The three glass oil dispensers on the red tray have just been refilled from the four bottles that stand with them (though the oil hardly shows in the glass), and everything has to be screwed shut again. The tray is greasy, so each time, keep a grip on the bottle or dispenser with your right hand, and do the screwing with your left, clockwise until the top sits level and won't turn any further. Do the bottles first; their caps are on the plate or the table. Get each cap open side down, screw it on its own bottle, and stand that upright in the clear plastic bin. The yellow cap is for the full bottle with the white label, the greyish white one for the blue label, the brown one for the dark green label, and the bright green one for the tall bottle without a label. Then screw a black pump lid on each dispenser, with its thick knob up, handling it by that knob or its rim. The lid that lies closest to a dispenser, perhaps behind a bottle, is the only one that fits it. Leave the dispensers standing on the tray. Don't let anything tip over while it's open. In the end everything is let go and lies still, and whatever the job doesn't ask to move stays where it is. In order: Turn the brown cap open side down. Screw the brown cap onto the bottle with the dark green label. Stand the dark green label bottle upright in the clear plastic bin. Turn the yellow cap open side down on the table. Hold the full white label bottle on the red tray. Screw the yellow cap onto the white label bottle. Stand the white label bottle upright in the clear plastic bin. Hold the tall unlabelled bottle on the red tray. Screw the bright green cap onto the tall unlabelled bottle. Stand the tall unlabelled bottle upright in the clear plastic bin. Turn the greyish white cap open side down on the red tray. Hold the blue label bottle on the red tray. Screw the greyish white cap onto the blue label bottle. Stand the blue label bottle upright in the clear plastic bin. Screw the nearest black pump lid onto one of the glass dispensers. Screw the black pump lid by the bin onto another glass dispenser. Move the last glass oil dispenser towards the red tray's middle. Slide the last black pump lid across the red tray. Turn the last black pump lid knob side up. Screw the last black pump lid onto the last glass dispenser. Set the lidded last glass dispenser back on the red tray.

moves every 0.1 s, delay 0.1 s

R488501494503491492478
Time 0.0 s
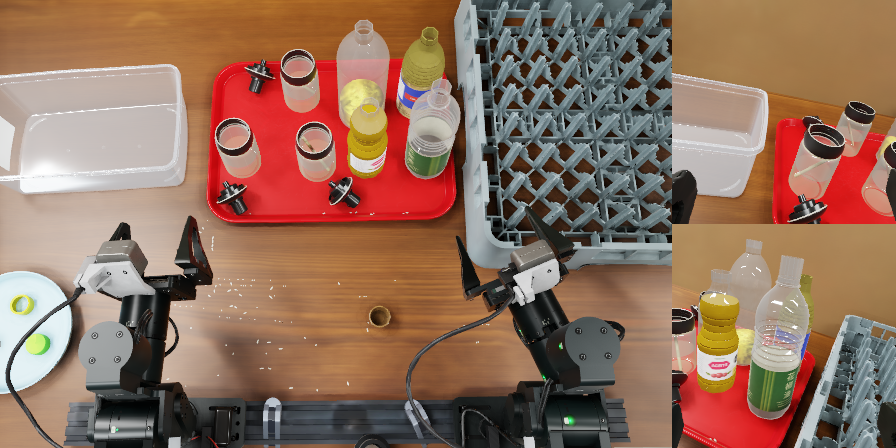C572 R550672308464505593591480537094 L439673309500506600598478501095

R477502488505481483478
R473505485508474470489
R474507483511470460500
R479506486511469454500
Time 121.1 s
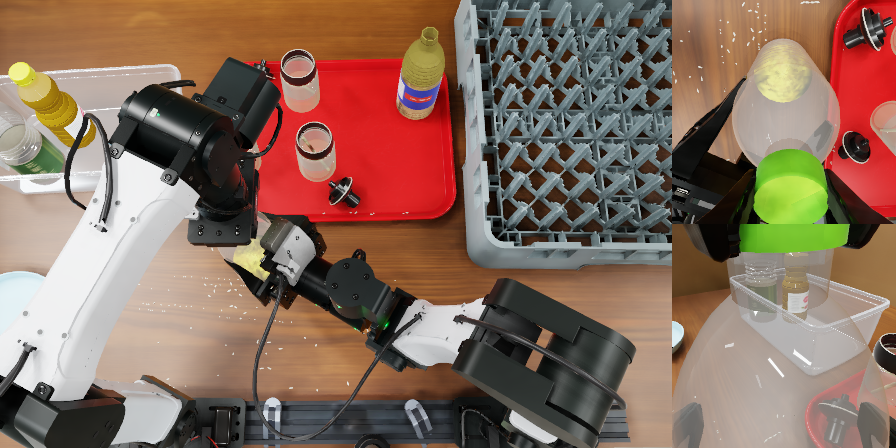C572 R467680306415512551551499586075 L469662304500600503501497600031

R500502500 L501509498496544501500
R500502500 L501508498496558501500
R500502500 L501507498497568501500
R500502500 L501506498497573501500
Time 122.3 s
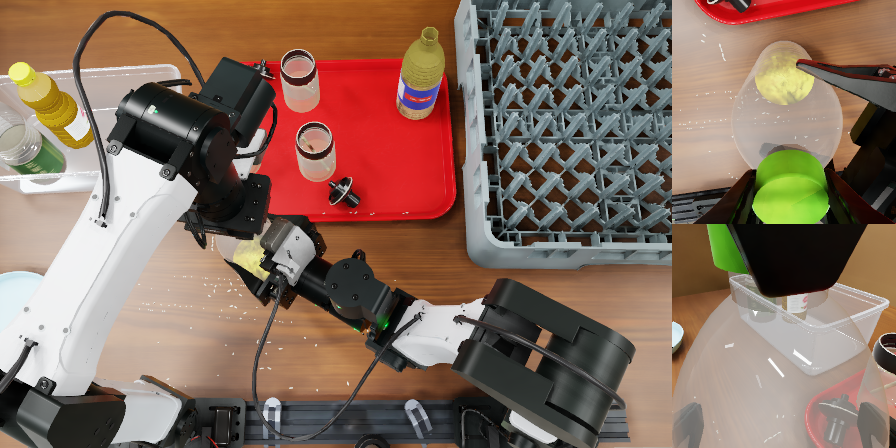C572 R467680306415512551551499586075 L467664305501600500597499477032

R500502500 L500504503499585502500
R500502499 L500504503499584501500
R500502499 L501503503499584501500
R500502499 L502503504499584501500
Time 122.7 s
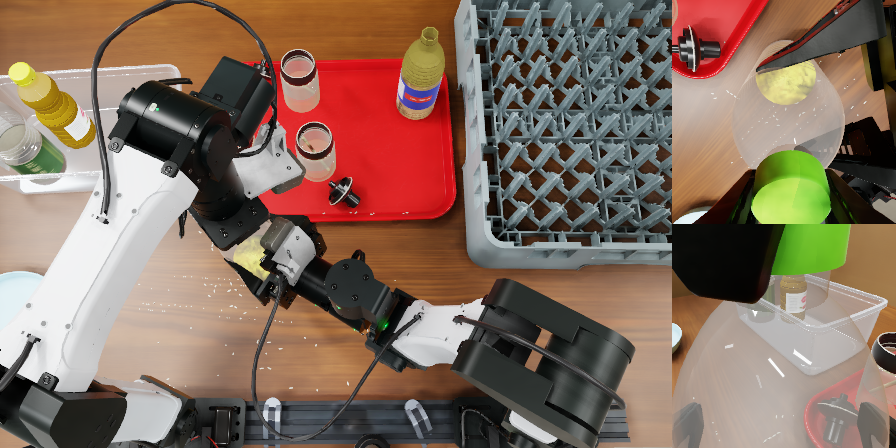C572 R467680306415512552552499585075 L467664306500600500555500417032

R500502499 L503502504499583500500
R500502499 L504501504499583500500
R500502499 L506501504499581499500
R500502499 L507502504499578499500
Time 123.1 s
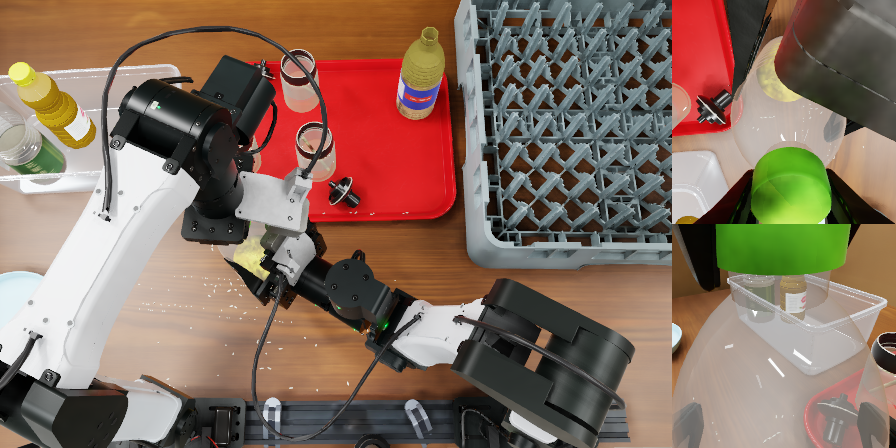C572 R467680306415512552552499585075 L466664307498600500484500401032

R500502499 L508501503499565498500
R500502499 L509501501498552498500
R500502499 L509501500498534497500
R500502499 L509501499498523497500
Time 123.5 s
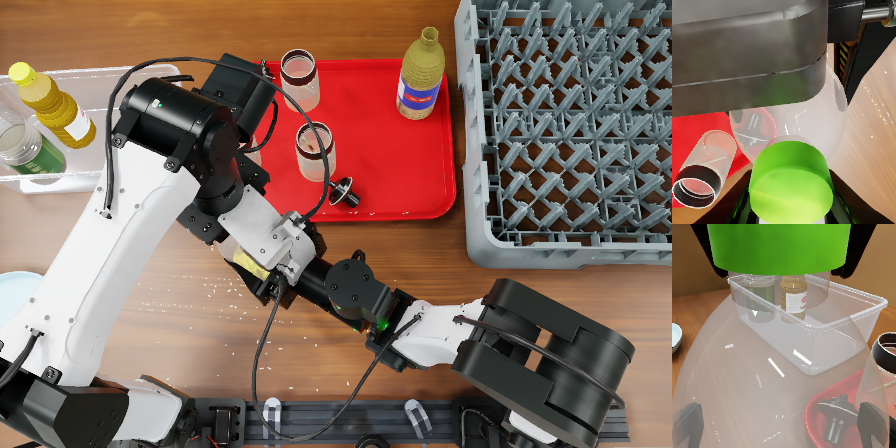C572 R467680306415512552552499585075 L467665308497600501436499424032

R500502499 L509501498498516497500
R500502499 L509501498498512497500
R500502499 L508501498498509497500
R500502499 L508501498498507497500
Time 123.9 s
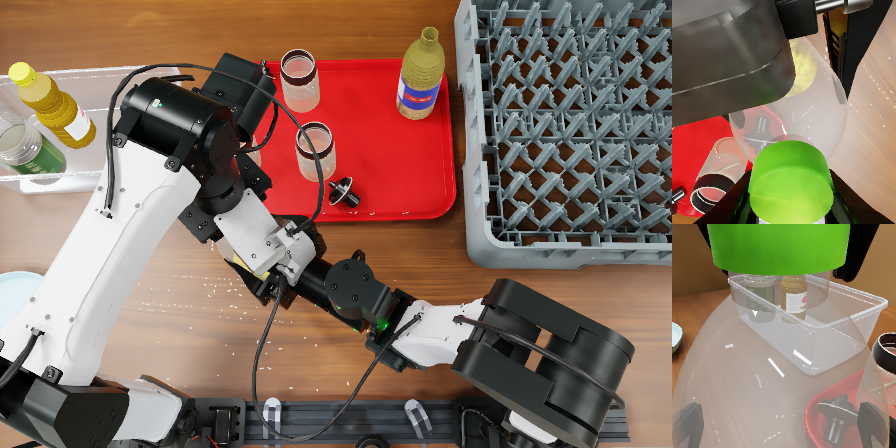C572 R467680306415512552552499586075 L467665309497600501427499431032

R500502499 L507500498498505497500
R500502499 L507500498498504497500
R500502499 L507500498498502497500
R500502499 L507500498498501497500
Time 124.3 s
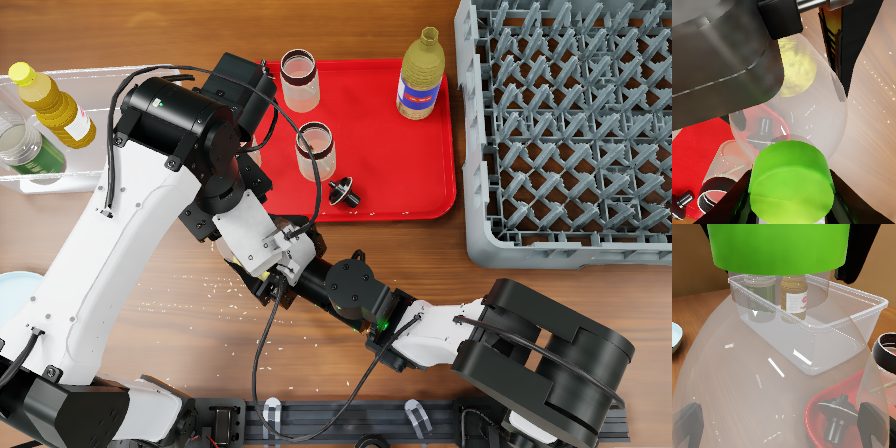C572 R467680306415512552552499586075 L467665309497600501424499435032

R500502499 L506500498498500497500
R500502499 L506500498
R500502499 L506500498
R500502499 L505500498
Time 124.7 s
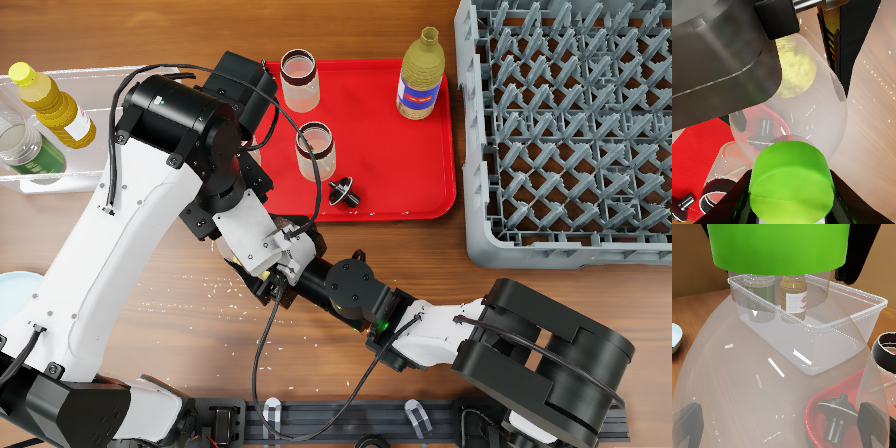C572 R467680306415512552552499585075 L467665309497600501423498436032

R500502499 L505500498
R500502499 L505500498
R500502499 L505500498
R500502499 L505500498
R500502499 L505500498
R500502499 L505500498
R499502499500498500520 L505500498499499498528
R499502499500498499520 L505500498499499498528
R500502499501499499517 L500499500501498500515
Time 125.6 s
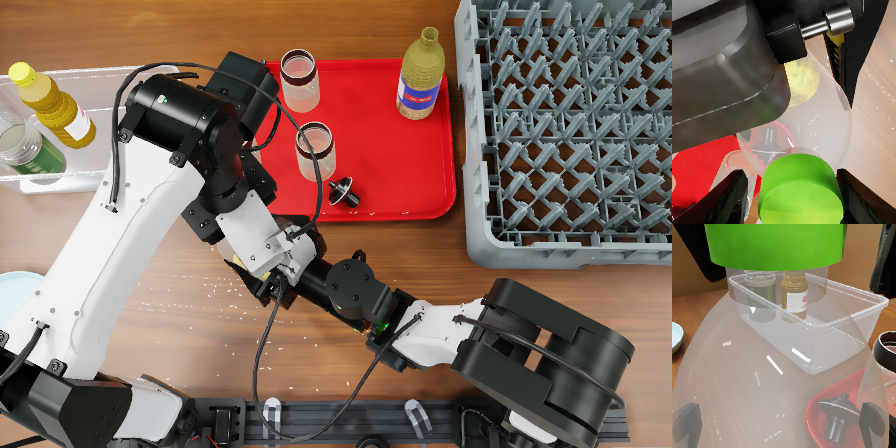C572 R468684305415517550551500586085 L470665308501600497422499437052

R496473506507501507500 L493497503503497503500
R495465508508502509500 L491497503504497504500
R496471507507502506500 L491497503504498504500
R496475506506502505500 L493497502503496503500
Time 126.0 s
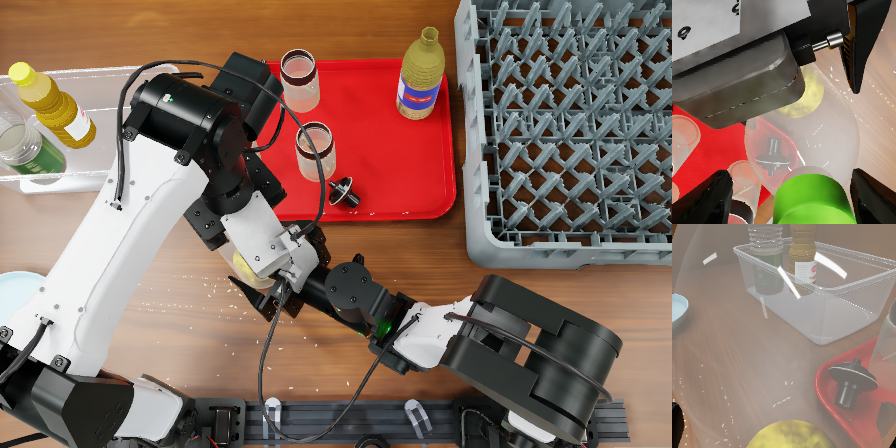C572 R468688304415520548549501587093 L471666307502600496422499437060

R497478506505501505500 L497497500502495501500
R505488501503501503500 L502496496501486494500
R513499495 L505495492500478488500
R527504487500502499500 L507493487499464480500
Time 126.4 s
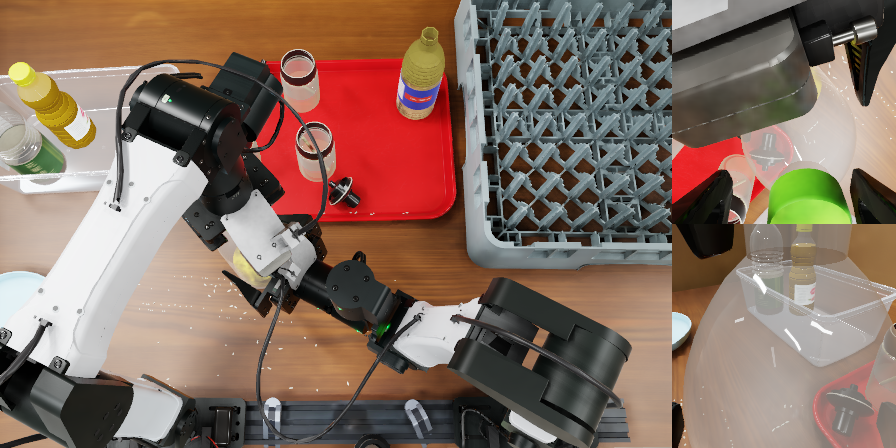C572 R467682305414513549549500587093 L470665307503600497427500432060

R540512481499502497500 L506492486498451473500
R549507481498504497500 L503493487498441468500
R553502484498506497500 L502493488497436466500
R554499490496509496500 L499494489496433465500
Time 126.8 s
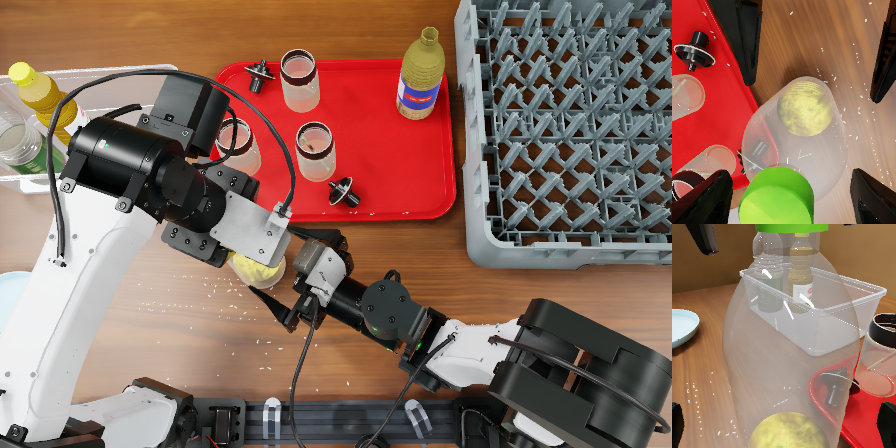C572 R479681298414512549550500587093 L469663305527596510469518407060

R554500495495510494500 L497496491496432464500
R552501498494511493500 L492498494497432464500
R550501498494510493500 L488499496498432465500
R549504497493510493500 L486499498500437466500
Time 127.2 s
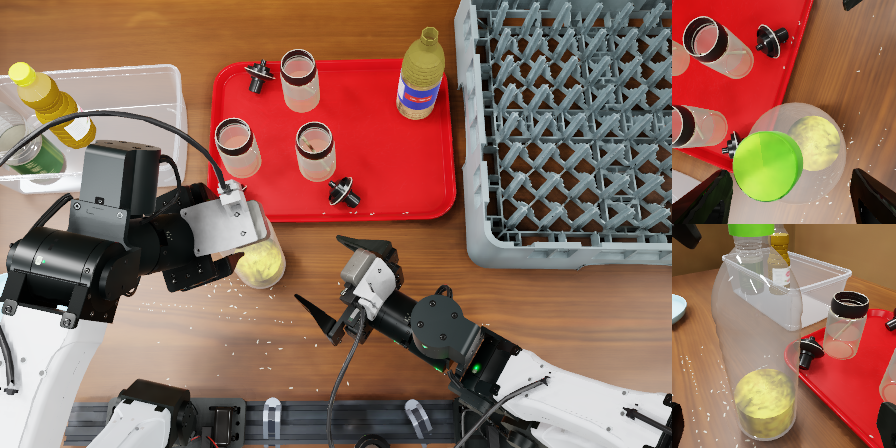C572 R495678295419521555556499583093 L466661303542581541541523412060

R549506496493510492500 L483499501502440468500
R547511497492510491500 L489499500502453473500
R544512499491510490500 L496499500502465478500
R533509501493508492500 L500499500502479485500
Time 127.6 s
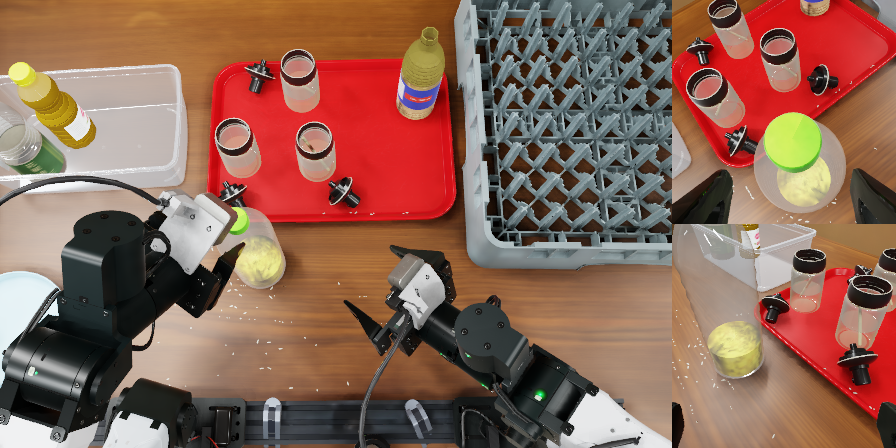C572 R512680293429535561565499576093 L464658301538563568583509445060

R523503502495506495500 L502502500501488491500
R511500501497503497500 L500502501501493496500
R504499500 L499502502500495498500
L497503503500496500500
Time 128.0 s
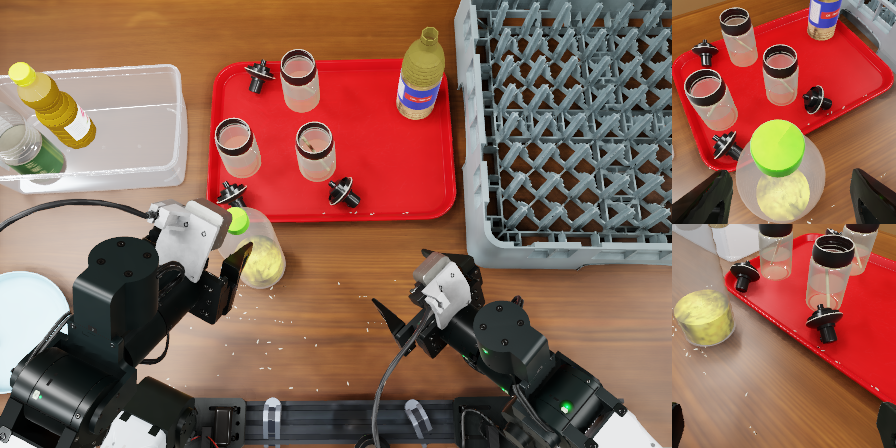C572 R520682293436543564570499571093 L466658300537558573589500454060

L498503503
L498503503
L498503502
L498503502
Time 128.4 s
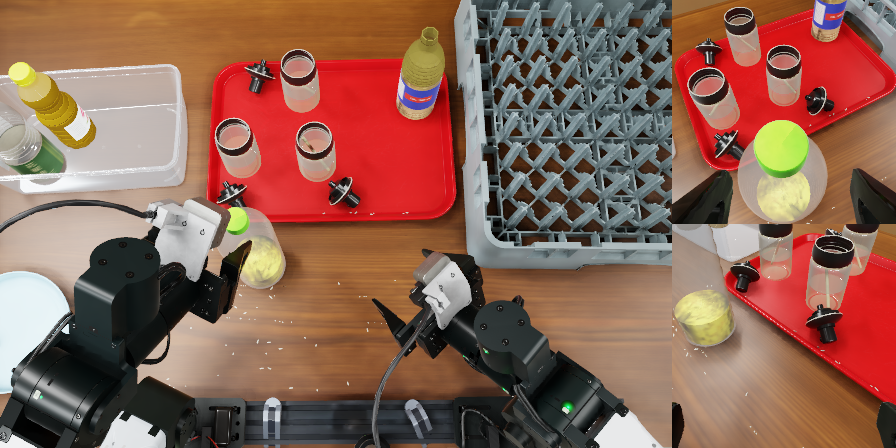C572 R520682293436543564570499571093 L465658300536558573590499456060

L499502501
R500502500
R500502500
R500502500
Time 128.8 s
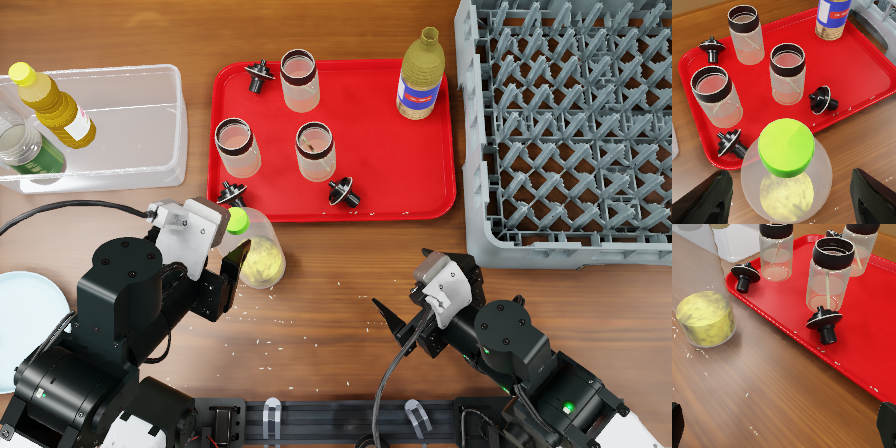C572 R520682293436543563570499571093 L465658301535558574590500457060

hold
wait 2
L501502501
L501505503
L504511508498500500500
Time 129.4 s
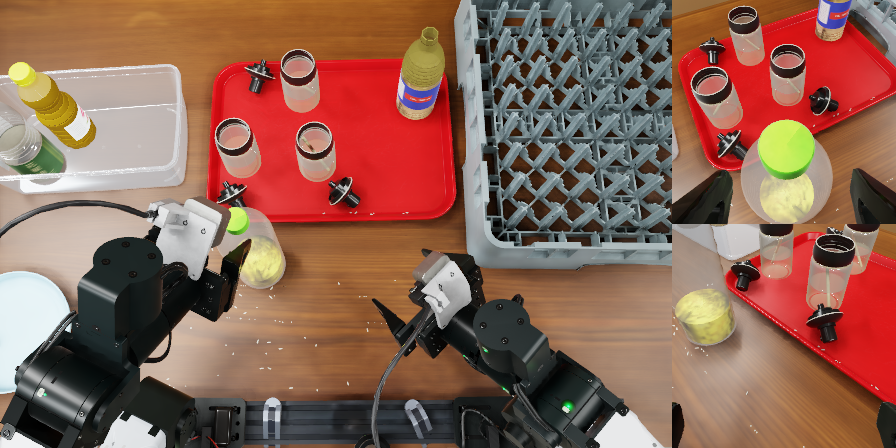C572 R520682293436544563570499571093 L465659301535557574590500457060

L506515512
L507516515
L507517516
L506511512499500500500
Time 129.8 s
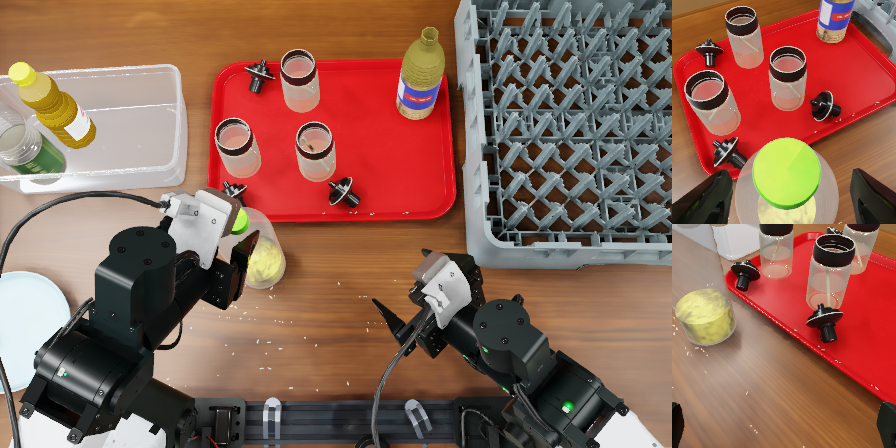C572 R520682293436544563570499571093 L467662305535557574590500457060

L504507508
L502504503
L501502502
L500502501
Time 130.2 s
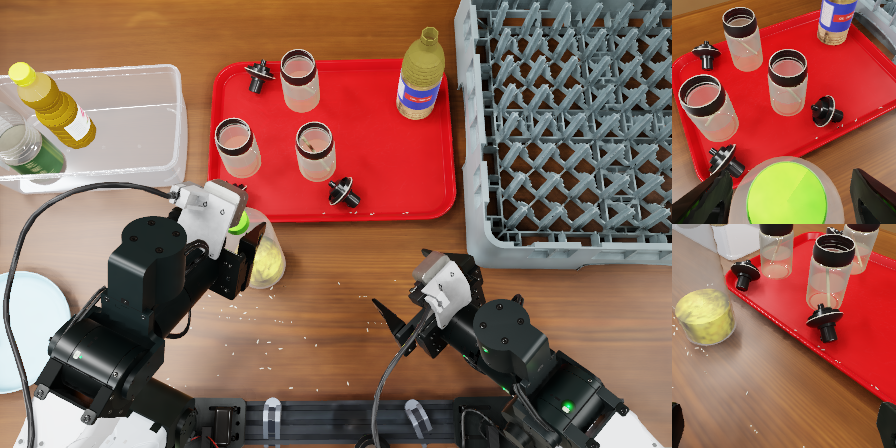C572 R520682293436544563570499571093 L468664308535557574590500457060

L500502501
L500502501
L500502501
L500502501
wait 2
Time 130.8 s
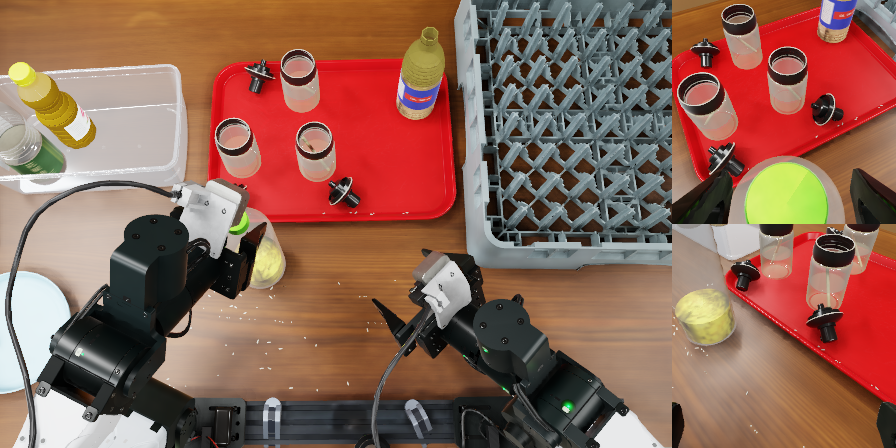C572 R520682293436544563570499571093 L468664308535558574590500457060

hold
L501500500500500500460
L501500500500500500460
L500499500500500500461
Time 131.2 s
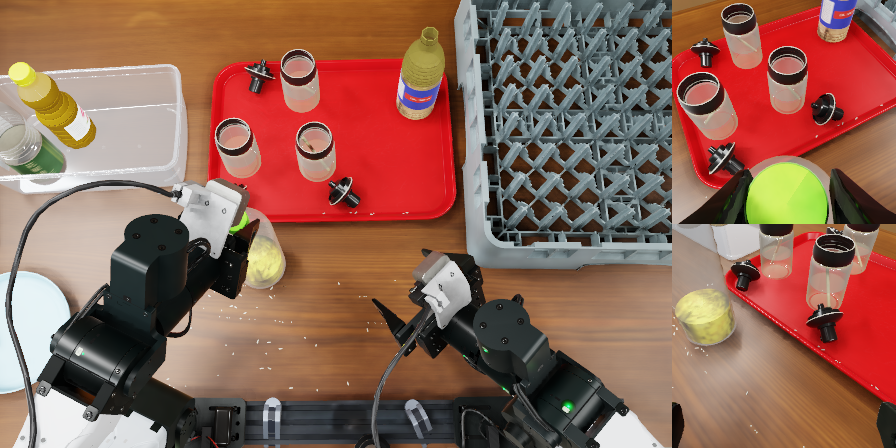C572 R520682293436544563570499571093 L468664308535558574590500457036

L500500500500500500469
L500500500500500500469
L500500500500500500469
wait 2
L500493500501500500490
L500486501502500499490
L496468499503500499490
L492451496504499498490
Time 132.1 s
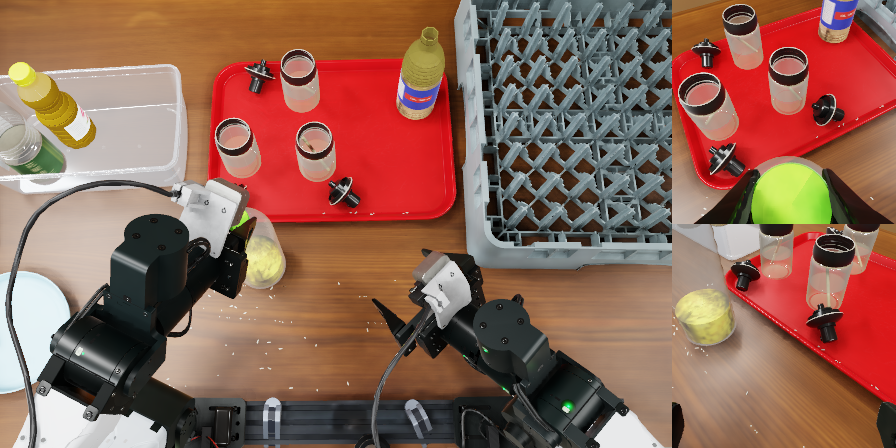C572 R520682293436544563570499571093 L468664308534559573591500458032

L482433496506495498490
L473419500509491497490
L458417511510481497490
L448426520508475499490
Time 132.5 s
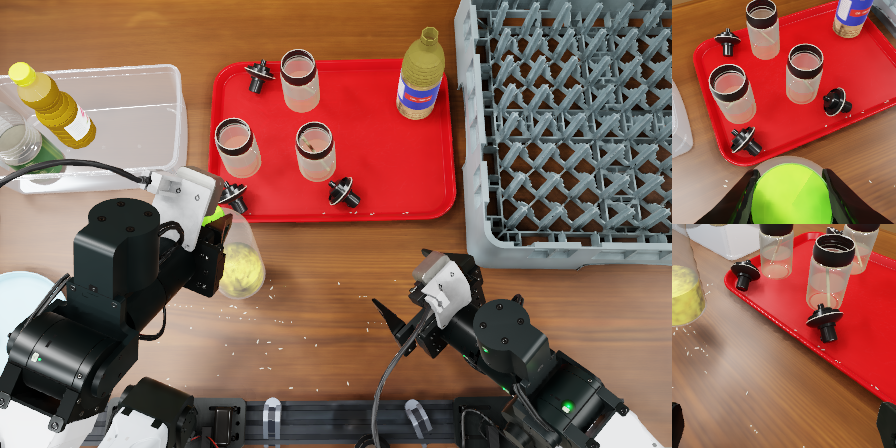C572 R520682293436544563570499571093 L461652306527563573594499466031

L441437532507469500490
L438445541506465500490
L439447545506465500490
L440447545506467501490
